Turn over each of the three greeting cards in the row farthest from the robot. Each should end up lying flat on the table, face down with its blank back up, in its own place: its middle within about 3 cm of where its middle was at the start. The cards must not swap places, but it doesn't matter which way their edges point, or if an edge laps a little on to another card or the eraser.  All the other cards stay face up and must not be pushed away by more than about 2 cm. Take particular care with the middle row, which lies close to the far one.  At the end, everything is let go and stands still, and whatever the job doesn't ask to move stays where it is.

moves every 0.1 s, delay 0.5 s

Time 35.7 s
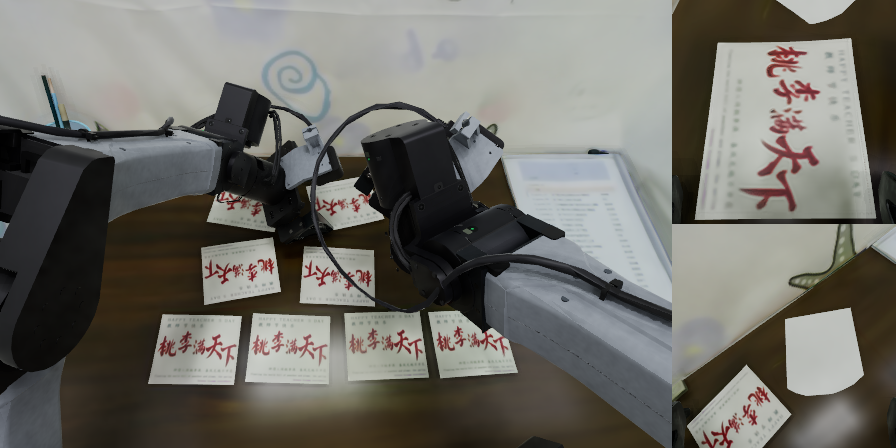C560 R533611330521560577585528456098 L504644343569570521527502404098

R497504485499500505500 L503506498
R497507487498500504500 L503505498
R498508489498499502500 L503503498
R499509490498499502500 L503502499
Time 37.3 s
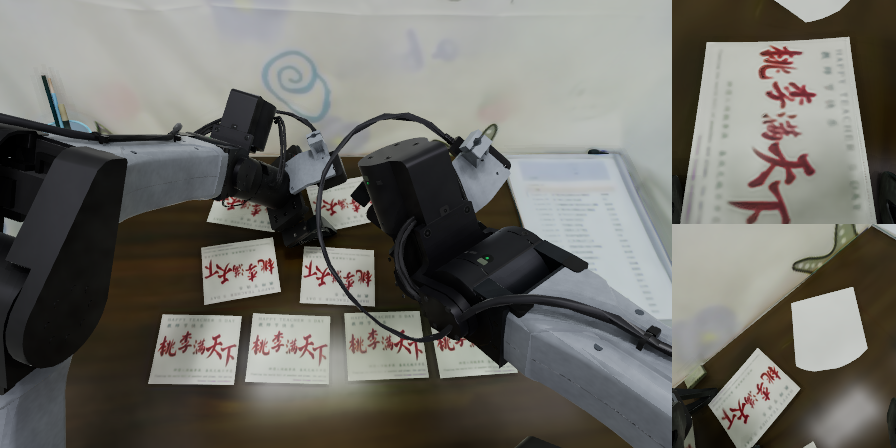C560 R532610325516561578582536455098 L505646342569570520527501404098

L499501500499501500500
L499501500499501500495
L500501501499500500495
L499501501499500500495
L499500501499500501495
L499500501499500501495
L499500501500500500495
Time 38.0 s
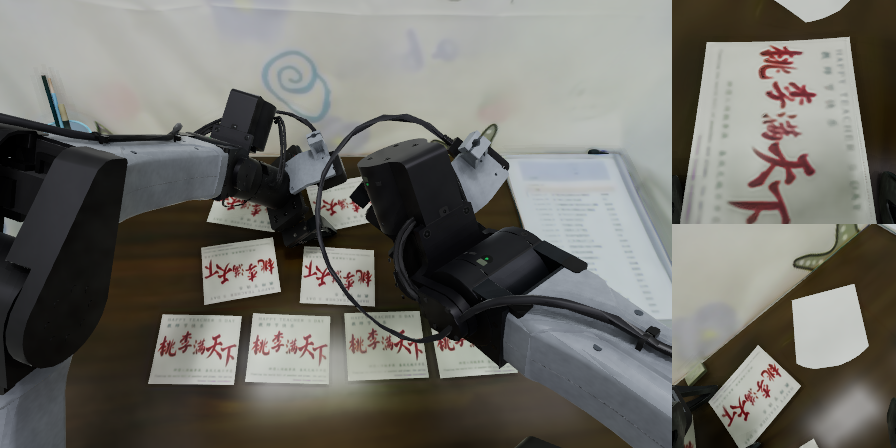C560 R531610325516561578582536455098 L505646342569570520527501404096

L499500501500500500495
L499500499500500500495
L499500500500500500495
L499500500500500500508
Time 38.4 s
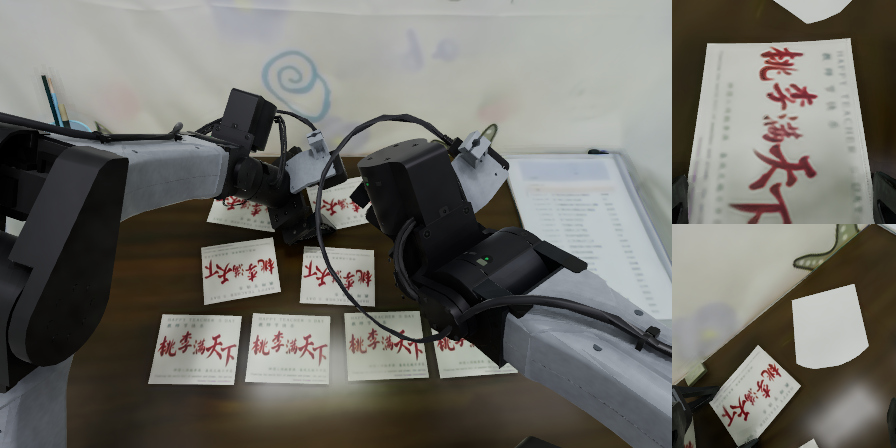C560 R531610325516561578582536455098 L505646342569570520527501404089

hold
hold
hold
R499500500500500502500 L500494501501500500500
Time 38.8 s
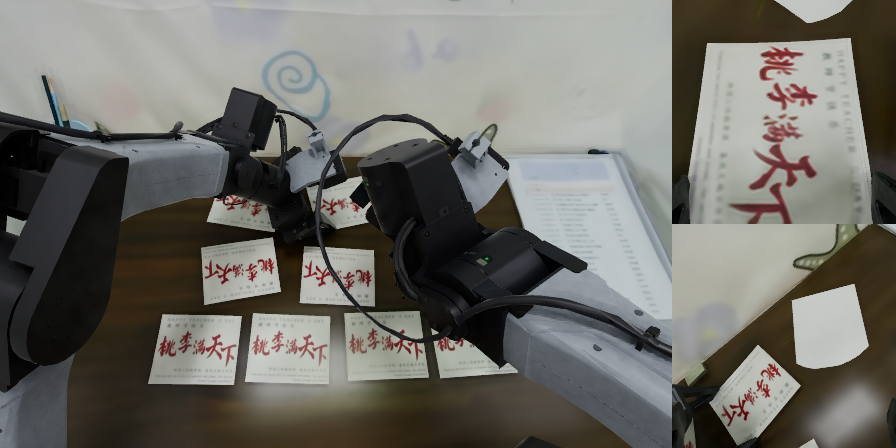C560 R531610325516561578582536455098 L505646343569570520526501404089

R498500499501500505500 L501487503503500499500
R495500499502500510500 L501483502501498497500
R493500500502500514500 L500480500498496496500
R490499501503501517500 L499473497492493492500
R488500501503501518500 L499464495486489488500
R485500500503501518500 L498458493483486485500
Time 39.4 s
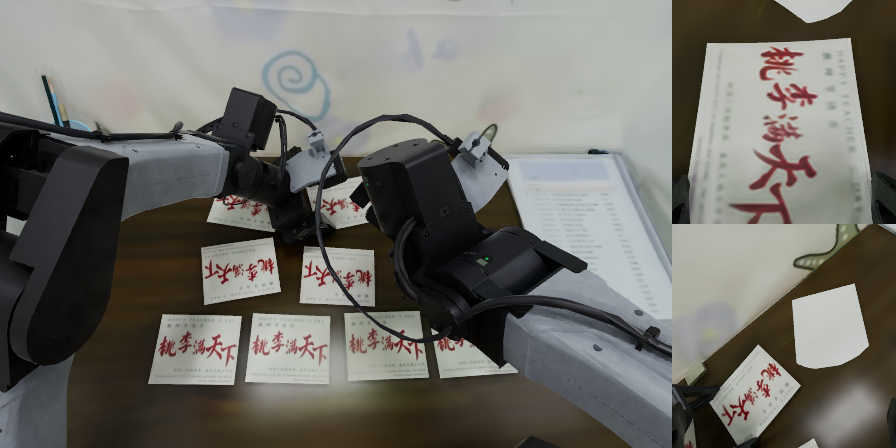C560 R531611324515561578582536456098 L505646343569570520526501404089

R483500500503501518500 L497453494483484483500
R480500500503501518500 L495451493483484482500
R477500500502500518500 L495447491483484481500
R474500500502500519500 L494446491483485480500
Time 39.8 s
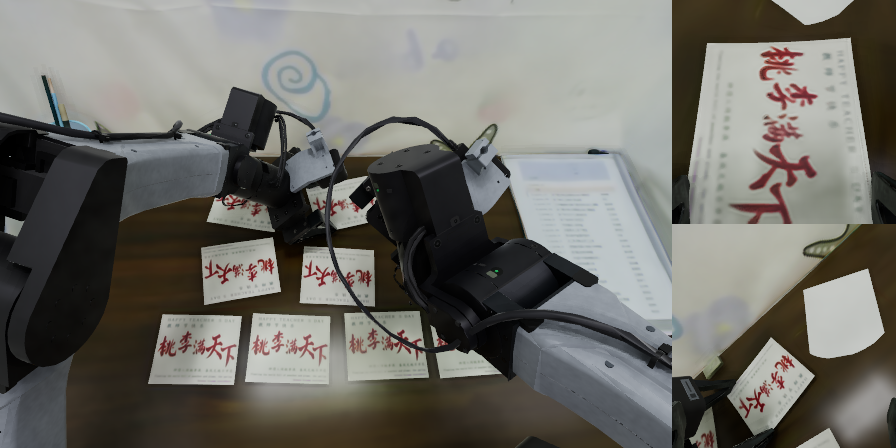C560 R529611324507560580577548457098 L505645341570569517530493405089

R473501501502500519500 L493447490483485480500
R473504501501500518500 L492449490483485480500
R474507501500500517500 L491450489484485481500
R474507502500500517500 L490450489484486481500
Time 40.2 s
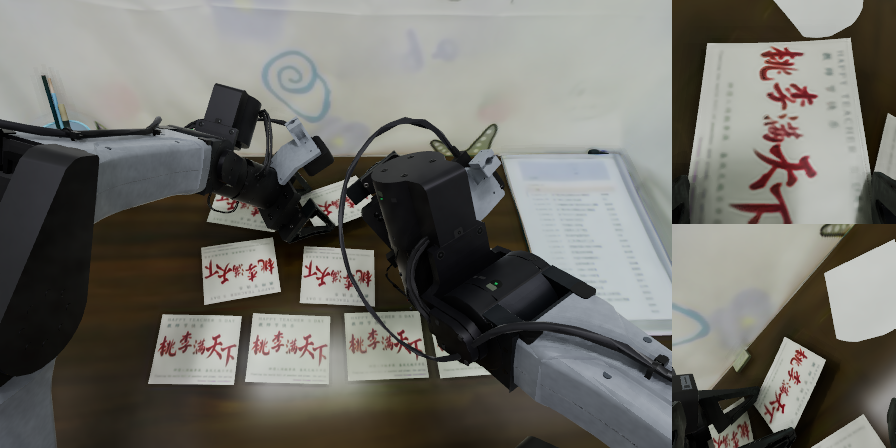C560 R524611324498558582567561458098 L502640338575565515544469415089

R474507502500500517500 L490451488484486481500
R475507503500500517500 L489452488484486481500
R475507503500500517500 L488454487483486481500
R475508504500500516500 L488455486483486481500
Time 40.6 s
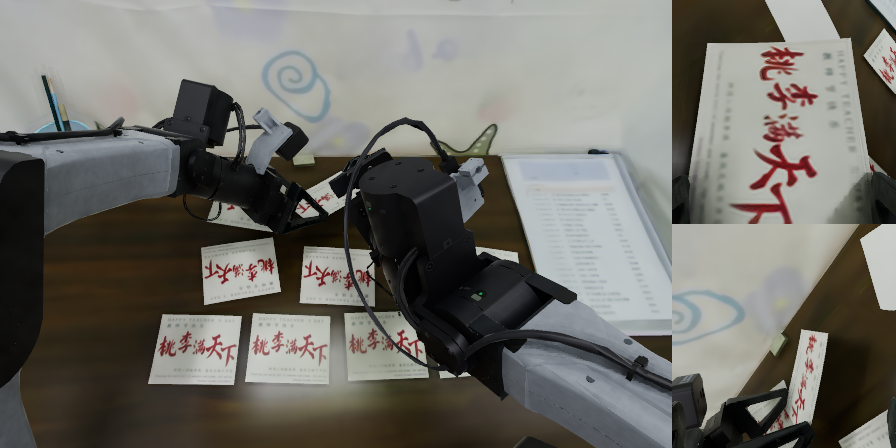C560 R516610325488553584555574462098 L498632335581557516551446433089

R475508504500500516500 L487457485482486481500
R477509504500499516500 L488458484482487481500
R479509504500499516500 L488460484482487482500
R485509501498499511500 L493466488488491486500
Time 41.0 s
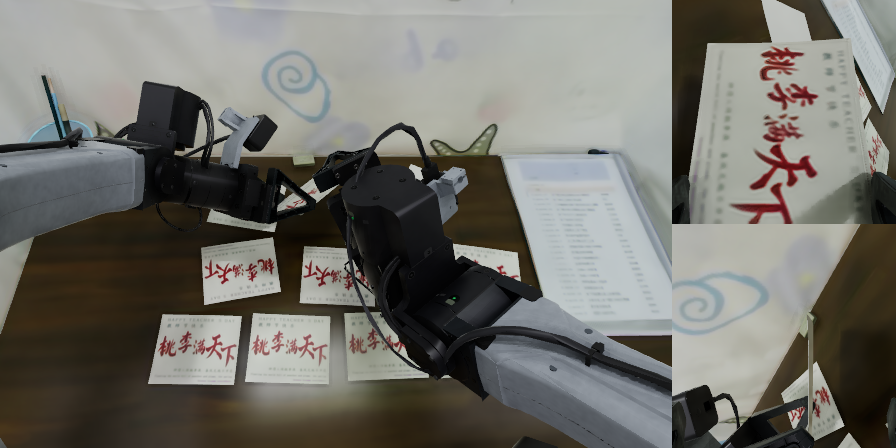C560 R508610327479547586541584464098 L493625332585548520552428454089

R486509501498499510500 L494468488488492486500
R486505502500499511500 L494470489489492486500
R487506502500499510500 L494471489490492487500
R488508500499498510500 L496471489489492488500
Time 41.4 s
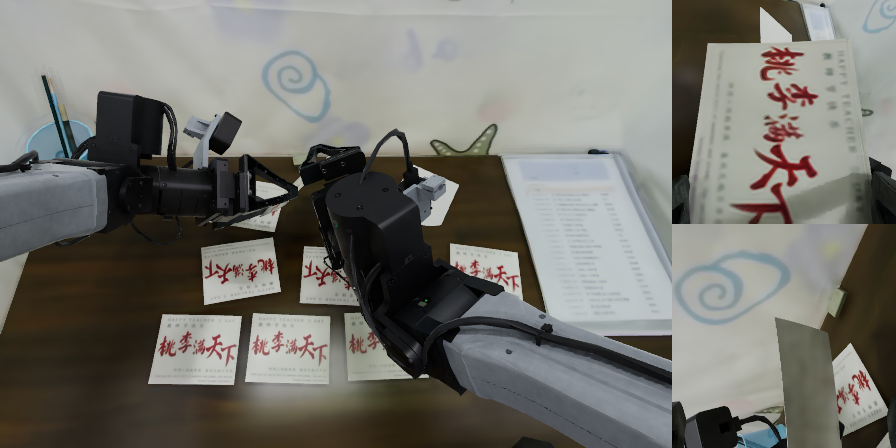C560 R501610330472539588526591468098 L488619329588540526546414478089

R488507501499498510500 L498473488489492488500
R488507501499498510500 L498474489489492488500
R489508500499498512500 L500476489486490486500
R490508500500498514500 L502477490484488485500
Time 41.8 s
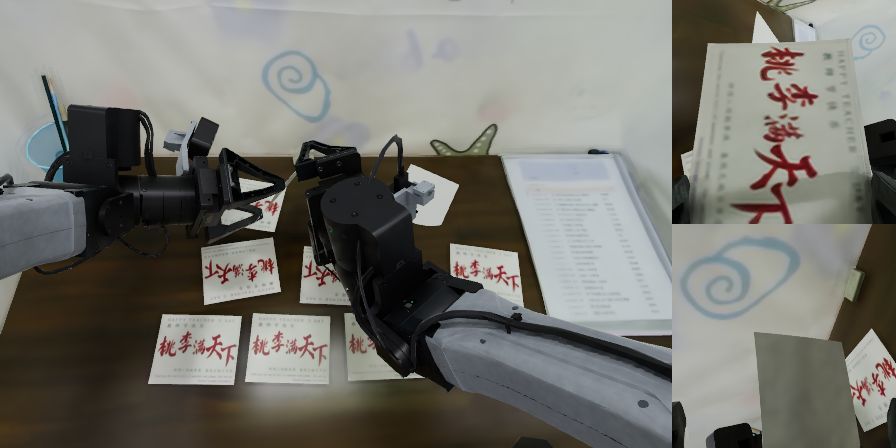C560 R498611331468535588516594469098 L486616327589534530538407495089

R491508500499498513500 L503480491483489486500
R493509500498498511500 L502483493483489487500
R495507499498499507500 L502484495490493491500
R496506499498499504500 L503484495495496494500
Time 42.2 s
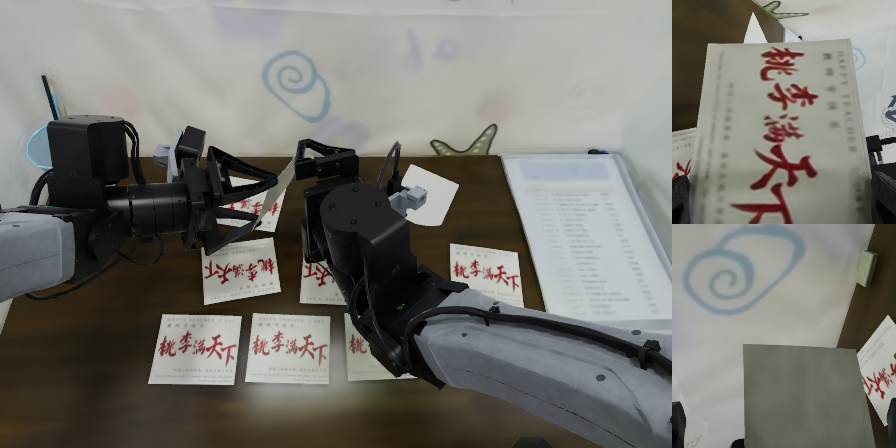C560 R495611332464529589505596471098 L485613325589529535528404509089

R497505500 L503482497500498497500
R497504500 L503481497503499498500
R497504500 L503481496505500498500
R498503500 L502481496505501499500
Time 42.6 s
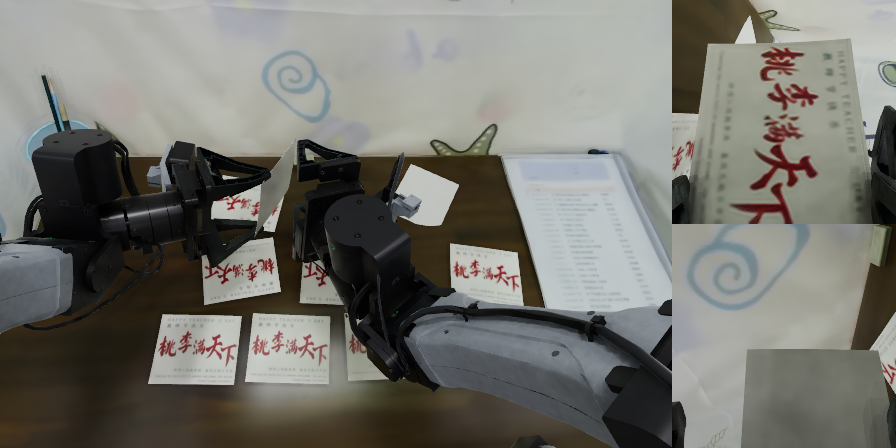C560 R494611332461523589494596472098 L485613324588526541515405528089

R498502500 L502484497504501499500
L502491498
L501496498
L501498499
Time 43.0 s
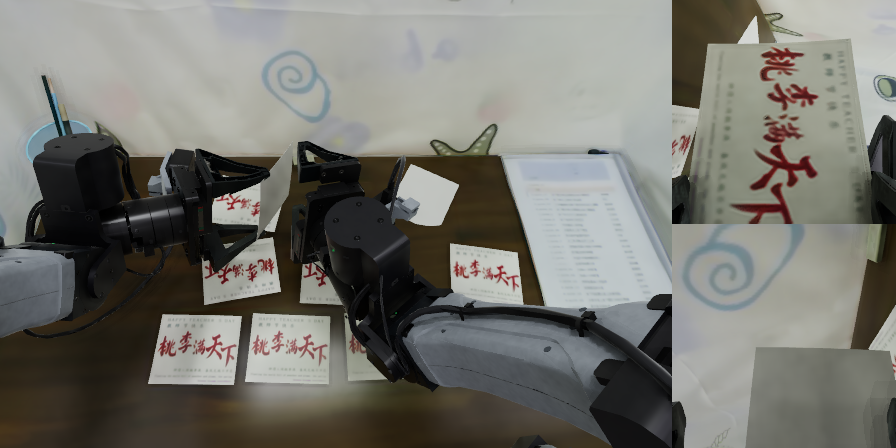C560 R493612332461524589493596471098 L485612324587526542512406532089

hold
hold
hold
R497502501
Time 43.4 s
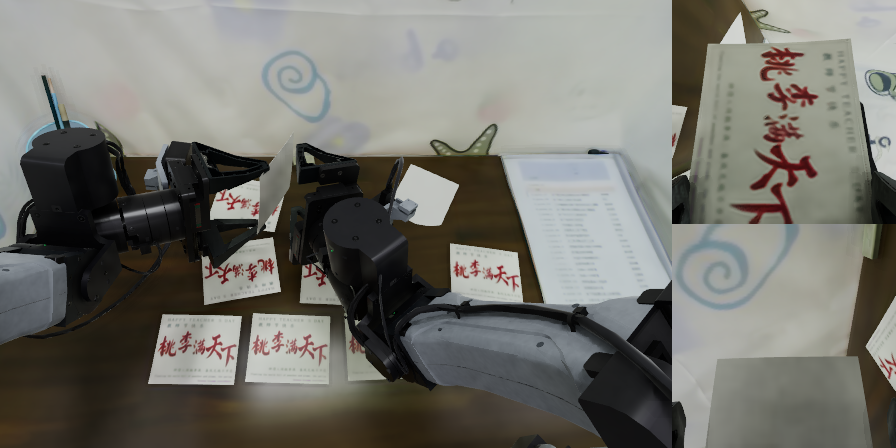C560 R493613332460524588493595471098 L485608323587524542512405529089

R495504502
R493504503
R491499503
R490494504
R490491505502501502500
R490489507503501502500
R491488507503502502500
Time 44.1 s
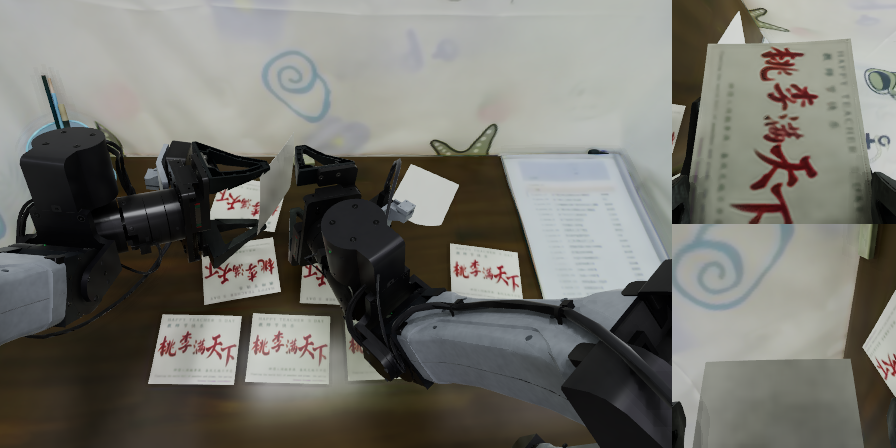C560 R492615332460525588494595470098 L485608323588524542512405529089

R493488508503502502500
R493487508503502502500
R491487508503502502500
R490487508503501502500
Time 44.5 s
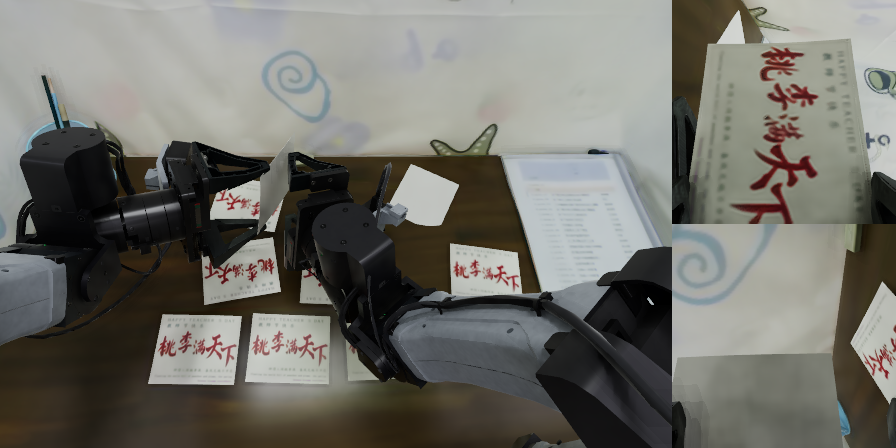C560 R490617331458527587495595468098 L485608323588523542512405529089

R489486507503501502500
R489485507503500502500
R489485506503500502500 L501499498
R490485506503500502500 L501500498
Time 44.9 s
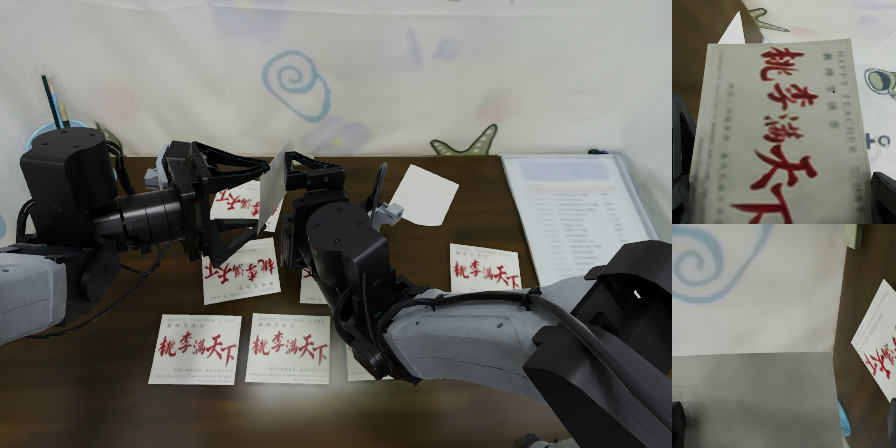C560 R490617332459527587494595469098 L485608323587524542512405529089

R490486505503500502500 L501500498
R490486505503499502500 L501500498
R490486505503499502500 L501500498
R492488504503499501500 L502500498
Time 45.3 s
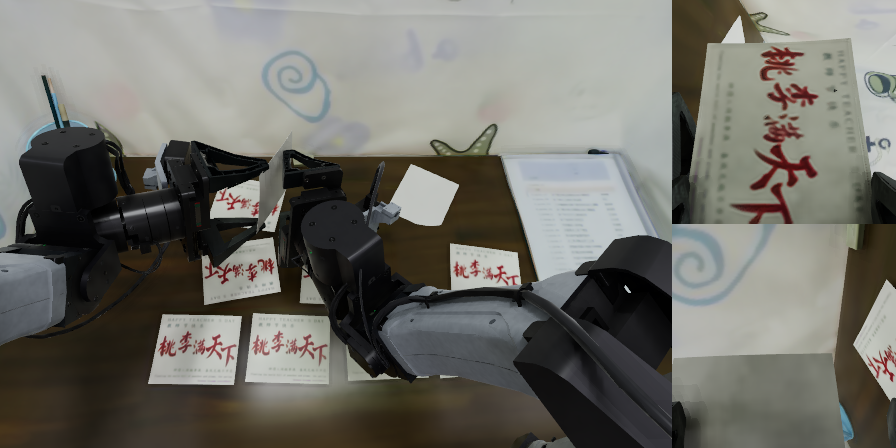C560 R489617333460526588494595469098 L485608324587524543512405529089

R493492501 L502500498
R495497499
R498498500
R504503500 L498502503
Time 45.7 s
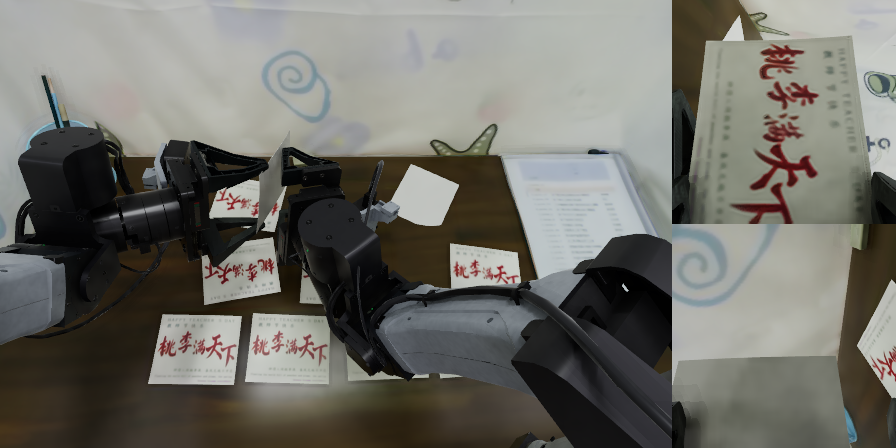C560 R488616334461525589493595470098 L485608324587524543512405529089

R505504500 L496503505500496502500
R506504501 L496503505500496502500
R506504501 L496503505500496501500
R504504500 L497502504500497501500
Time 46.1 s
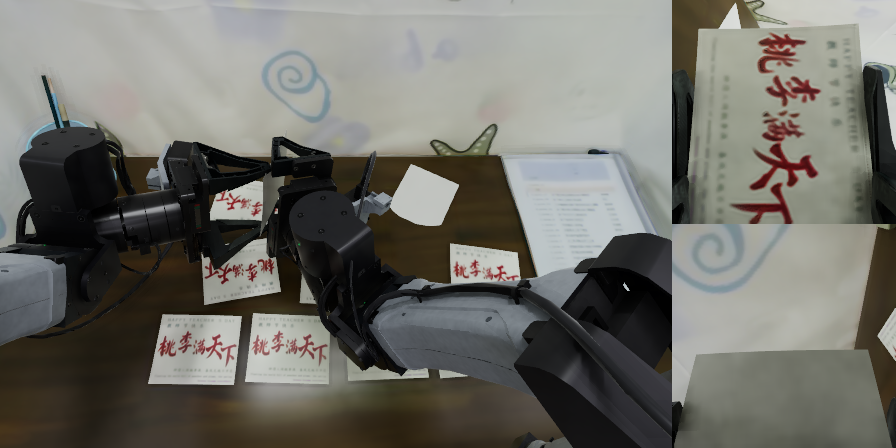C560 R485613334459522588492596472098 L486607322589522539511405528089

R504504499 L498502503
R503504499 L498502501
R503504499
R503504499
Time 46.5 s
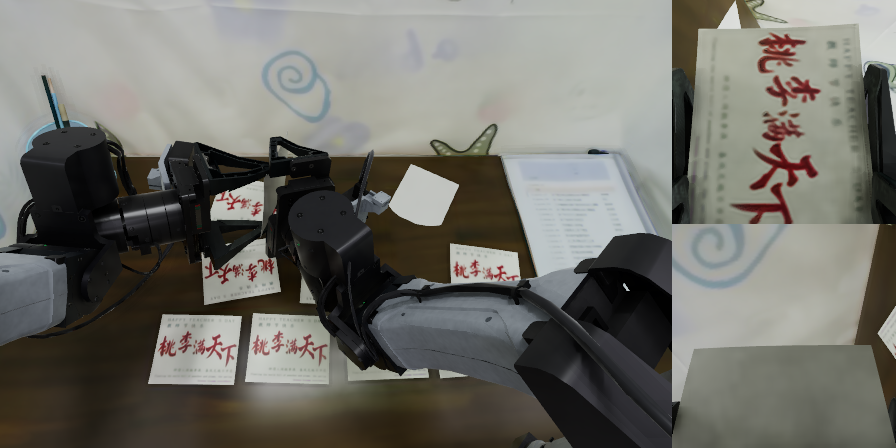C560 R485613334459522588492596472098 L486607322589523540512405528089

R503504499
R502502499
hold
hold
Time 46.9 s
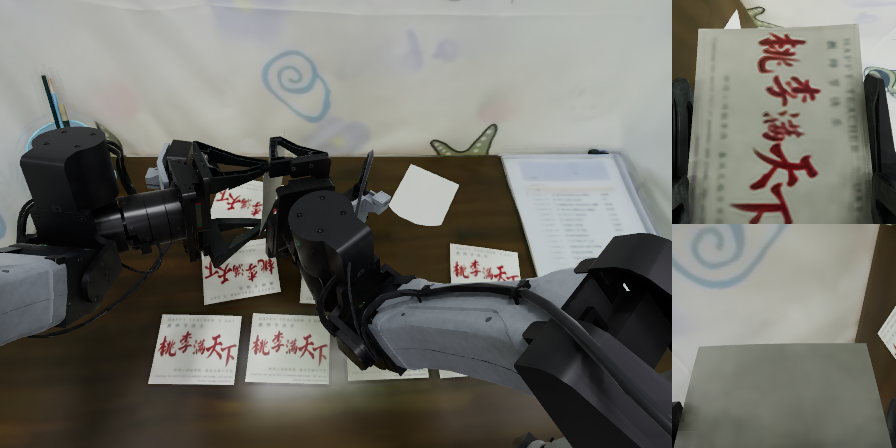C560 R485613334459522588493596472098 L486608323588523542512405528089

hold
R501500501500499501500
R501501501499497501500
R501501501499496501500
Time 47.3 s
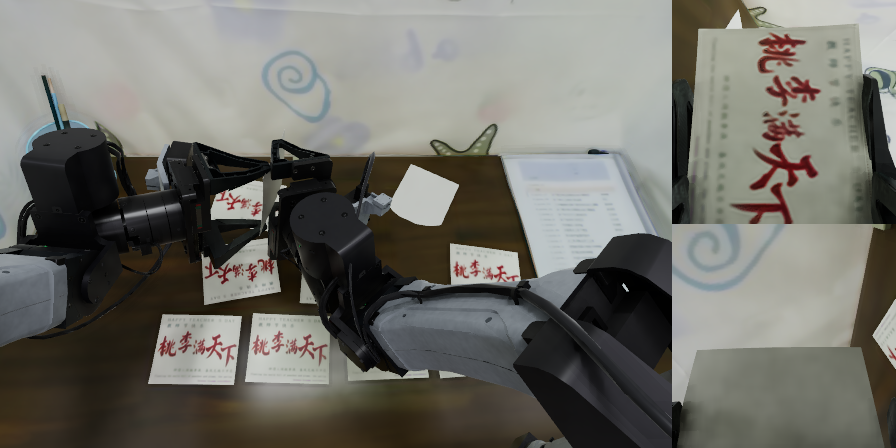C560 R486614334459523588493596471098 L486608323588523542512405528089

R499499500500494501500
R498499499500493501500
R498499499500493500500
R496498499501495501500
R494497498501496501500
R493497498
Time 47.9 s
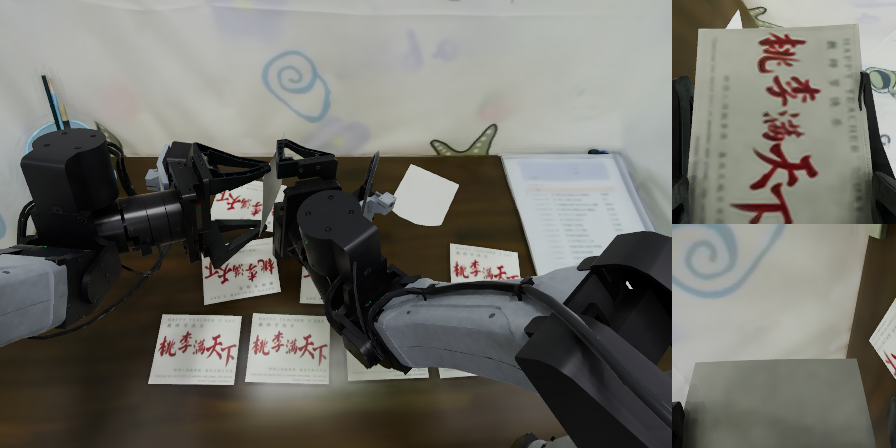C560 R487615335458524587493595470098 L486608323588524542512405529089

R492497499
R491497499
R490496500
R491496501
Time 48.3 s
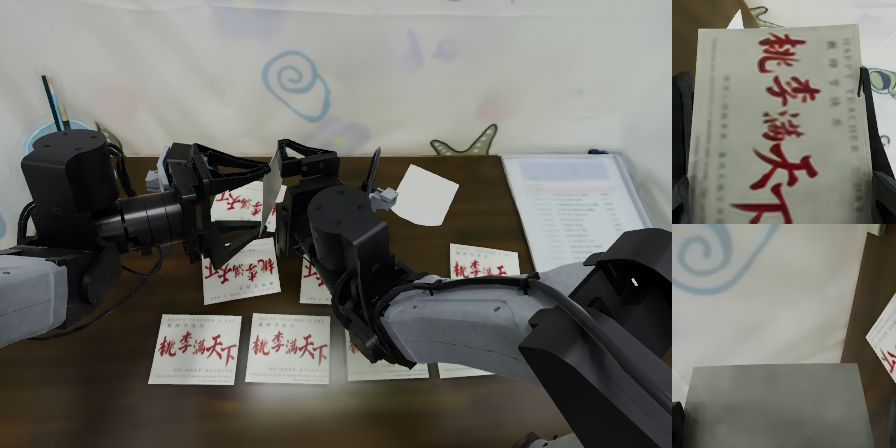C560 R487615335455525586494595470098 L486608323588524542512405529089

R492496501
R492496501
R491496500
R492496500
R492496501
R493496501
R495496500
R497496500
R499497501
R500497501
hold
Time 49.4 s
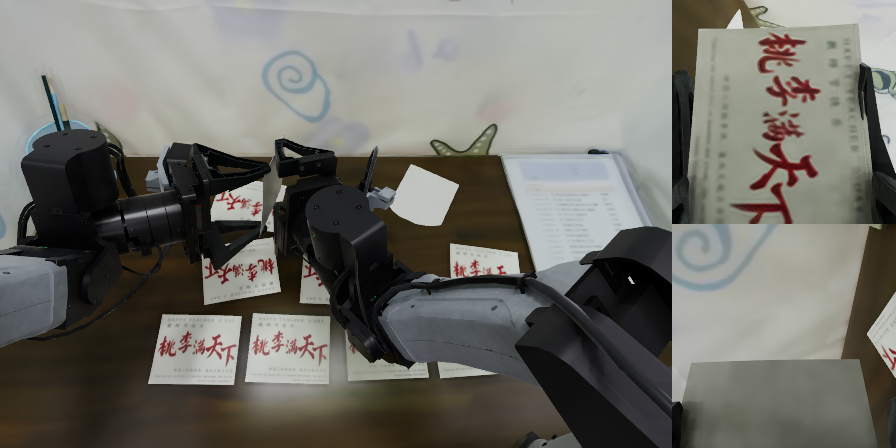C560 R486615335453524585494595470098 L486608323588523542512405529089

hold
hold
R501499501500501500495
R501499501500501500495
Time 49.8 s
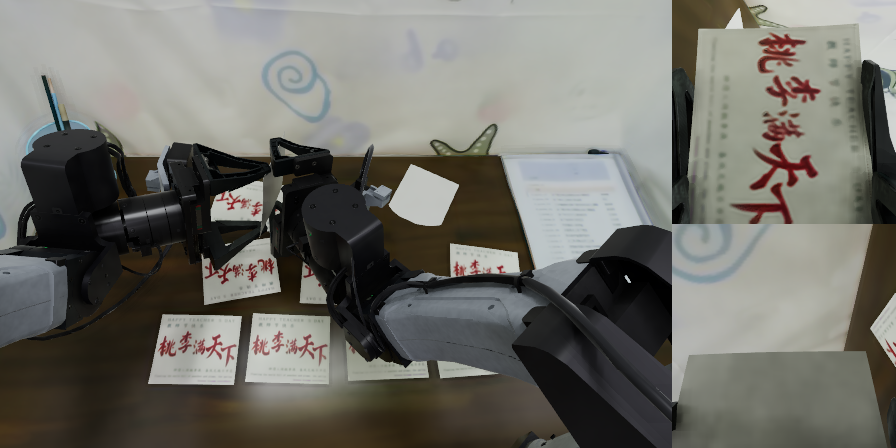C560 R485614335453524585494595470098 L486608323588523542512405529089

R501499500500500500495
R500499500500500500495
R501500500500500500495
R501501499500500500495
R501501499500500500495
R501501499500500500495
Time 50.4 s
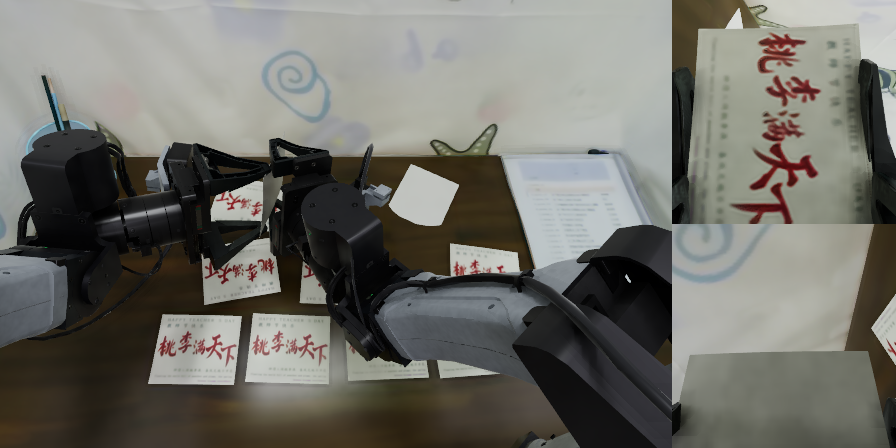C560 R485614335453524585494595470092 L486608323588523542512405529089

R501501499500500500495
R501501499500500500508
hold
hold
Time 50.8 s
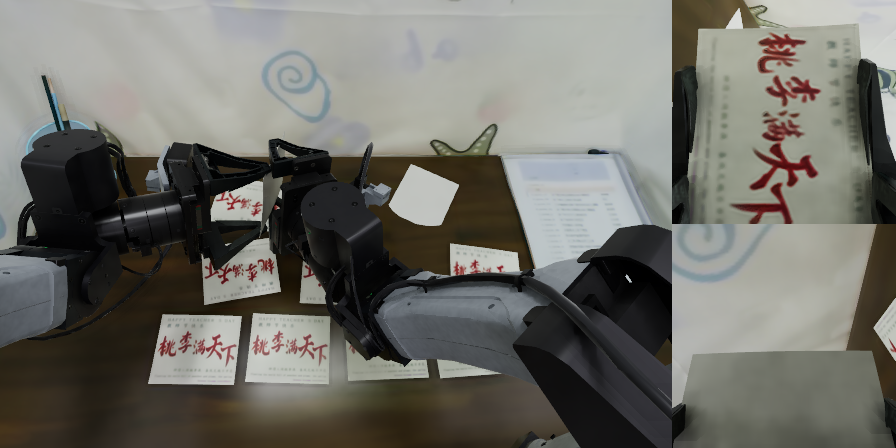C560 R485614335453524585494595470089 L486608323588523542512405529089

hold
hold
R501502499
hold
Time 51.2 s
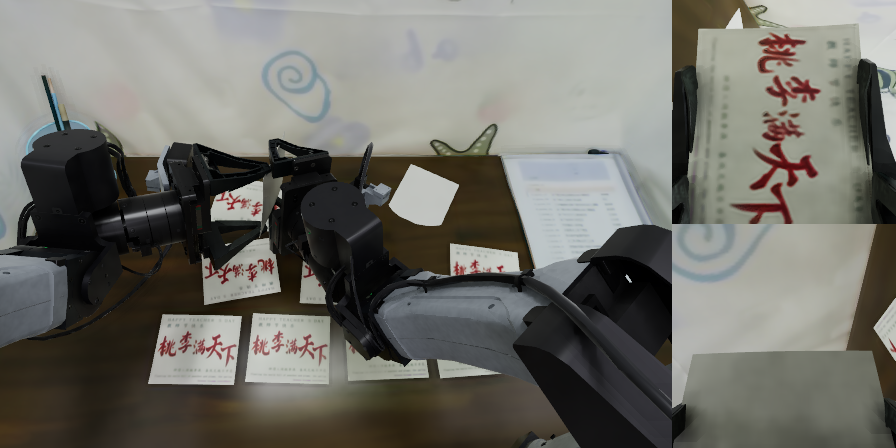C560 R485614335453524585494595470089 L486608323588523542512405529089

R501502499
R501502499
hold
R501502500
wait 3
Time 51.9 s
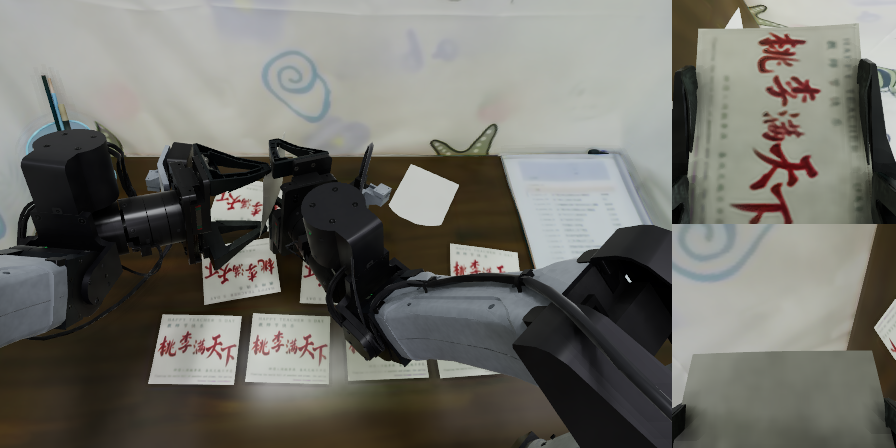C560 R485614335452523585494595471089 L486608323588523541512405528089

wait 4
L500500501500500500514
L500500501500500500510
L500500501500500500506
hold
hold
hold
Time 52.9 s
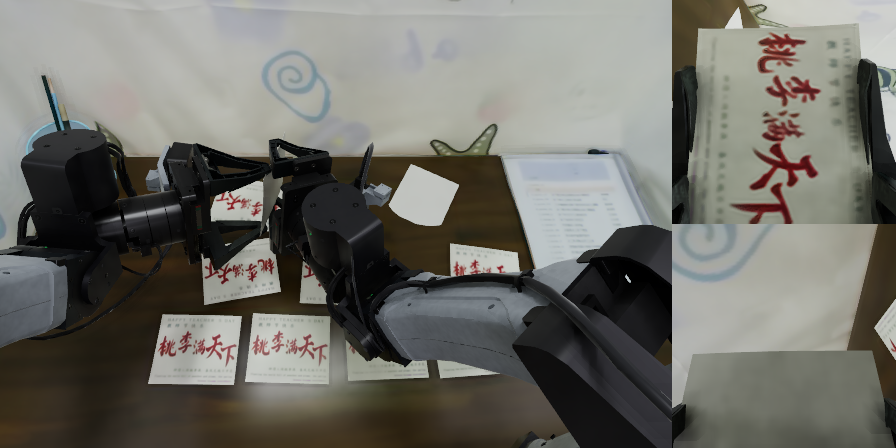C560 R485614335452523585494595471089 L486608323588523541512405528092

R500499500 L497501499
R501499500 L495500498
R505498500499500496500 L489499495500498500500
R508498500499500493500 L482498492500495500500
R511491503500500488500 L479497488500488500500
R514486506501500483500 L478501484499482500500
R515484510502500480500 L477506485497477499500
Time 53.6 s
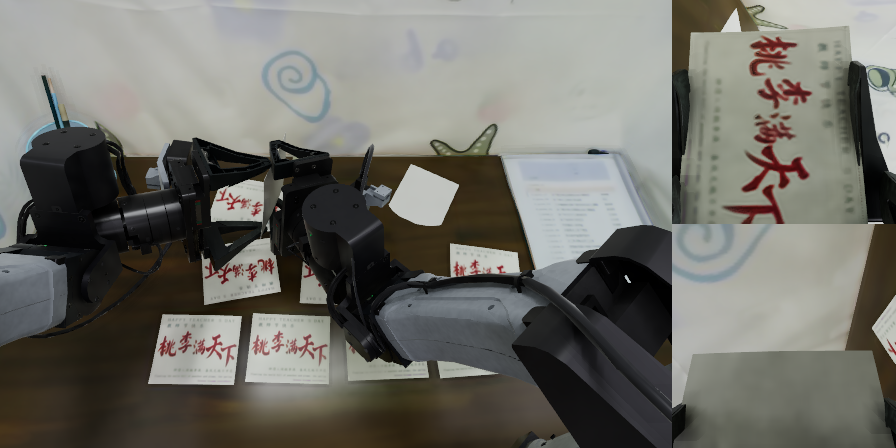C560 R485614335453524585494595470089 L486608323588523542512405528098

R514476516505499480500 L474509489495473499500
R516477520506499479500 L472513493494471499500
R519481522505500478500 L471513496494470499500
R521485523505500477500 L471516499495470499500
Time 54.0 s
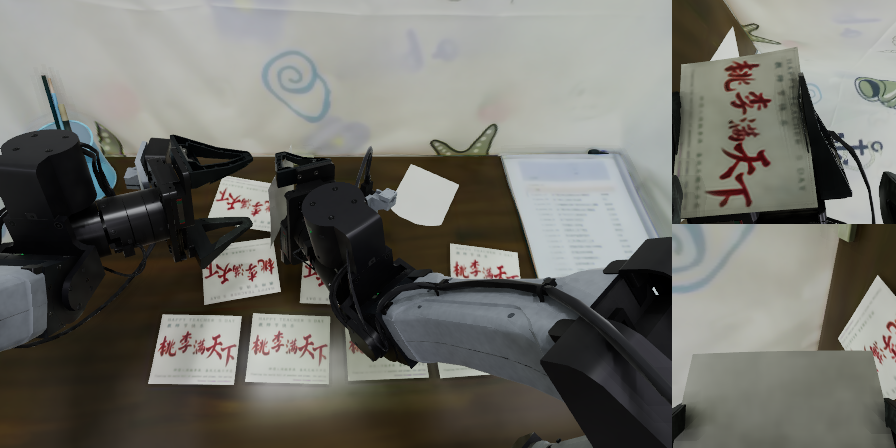C560 R489620333456537582507592463089 L480605323584522549510404526098

R521487524505501477500 L472518500495470498500
R521491525505501476500 L475520501495470498500
R521497525504501475500 L477522501495469499500
R521504524503501473500 L479520501496469499500
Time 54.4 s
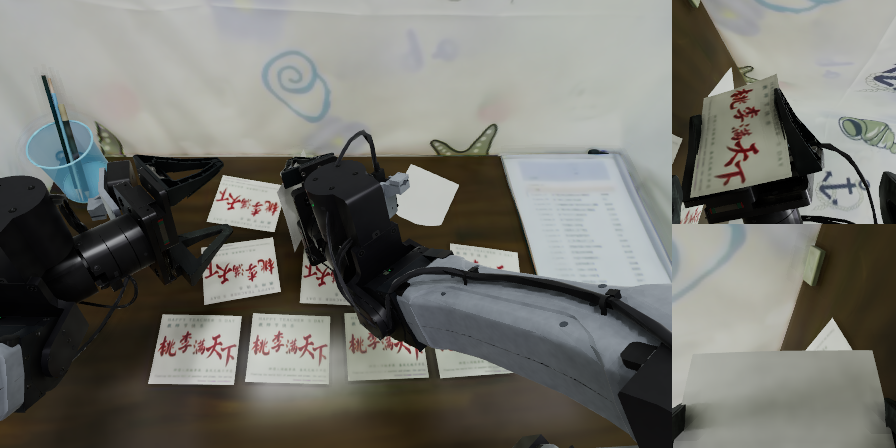C560 R495622334465551578530585458089 L473604320569521569503404526098

R521506524502501472500 L479519501496470499500
R519506524502501472500 L481519500495476500500
R519507524502502473500 L483521498495483500500
R517508523502502473500 L487520496495490500500
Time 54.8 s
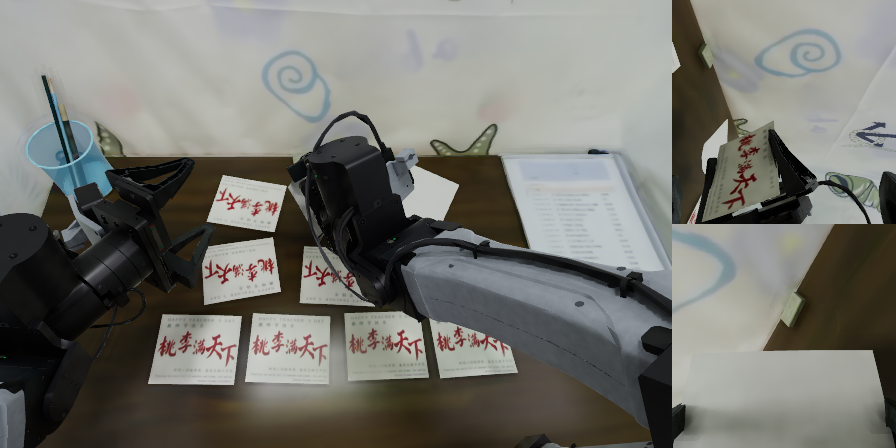C560 R503624338479560577553573457089 L466606322544521587493404526098

R517510522502502472500 L492519494495495501500
R515510520502502472500 L496518492495498501500
R512510518502502472500 L498517491495499501500
R508502515503503479500 L499517491495499501500
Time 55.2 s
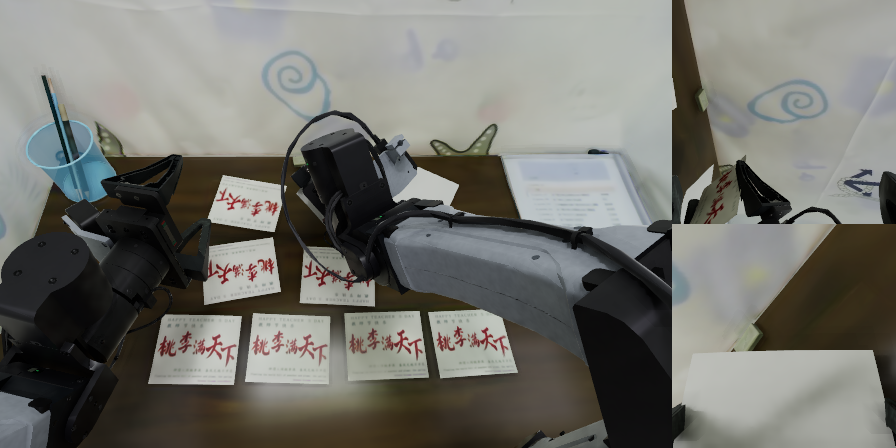C560 R508632342495567574572554456089 L462607324523520595486404523098

R505499514503502480500 L499517491495500501500
R502497513503502480500 L500514493496500501500
R501498513503502482500 L500508496
R501498511503502484500 L500504498
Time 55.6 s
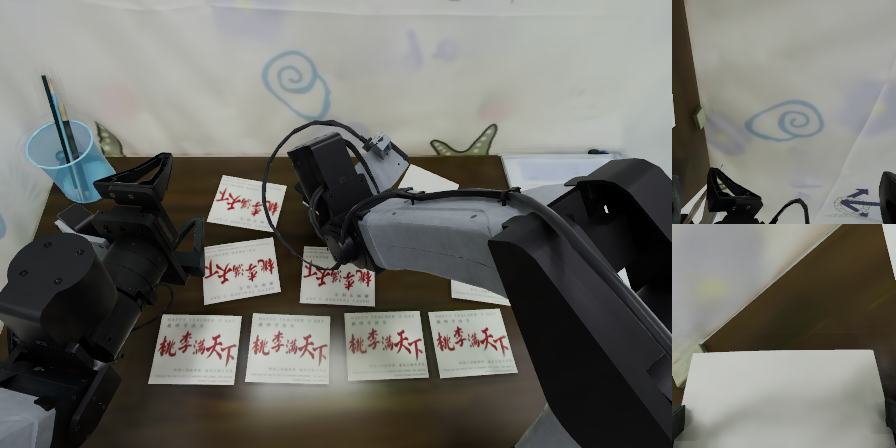C560 R514640346513568572584531455089 L460607325519520596485404523098

R500496511503502486500 L500502498
R499496511503502486500
R498494510504501490500
R499495509504501493500
